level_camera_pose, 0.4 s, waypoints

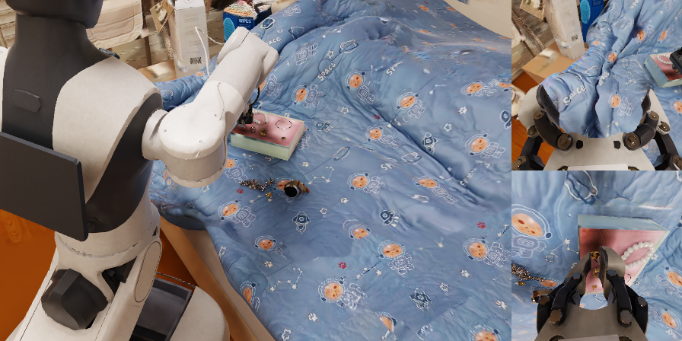R -43 958 1268, 2 99 16, 27 -16 95, 10. L -379 826 1298, 52 25 82, 85 -3 -53, 126. Camera 1041, 0 67 74, 100 0 0
R489740567502599516527484595010 L405706575552525582585497447126

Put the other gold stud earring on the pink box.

R489741570502598517527483595000
